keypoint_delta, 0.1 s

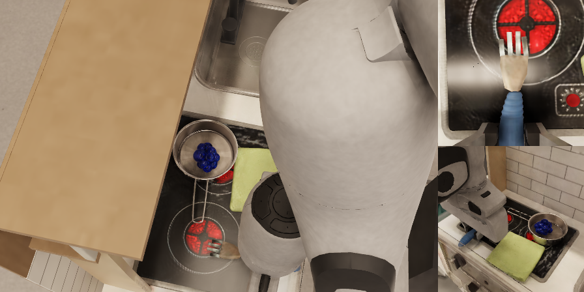R 67 793 149, 0 100 -1, 23 1 97, 22. Camera 808, 0 92 38, 100 0 0

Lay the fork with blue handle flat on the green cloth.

R501481503502501504500501495
